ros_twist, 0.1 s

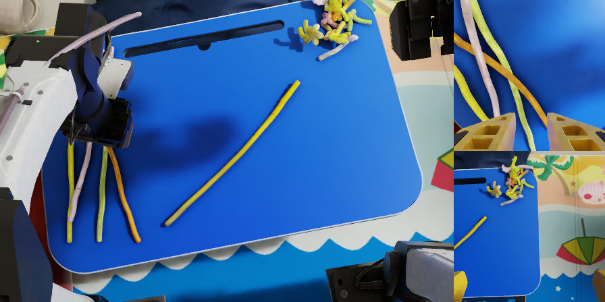R 269 -271 303, 47 -1 -89, 0 -100 1, 94. L 284 170 75, -3 0 -100, -34 -94 1, 23. Camera 5 2 847, 28 -1 -96, -15 -99 -4

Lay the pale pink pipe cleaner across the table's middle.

right_twist: {linear: {x: 0.000, y: 0.000, z: 0.000}, angular: {x: 0.00, y: 0.00, z: 0.00}}
right_gripper: {position: 0.094}
left_twist: {linear: {x: 0.007, y: 0.049, z: 0.006}, angular: {x: 0.00, y: 0.02, z: 0.13}}
left_gripper: {position: 0.023}
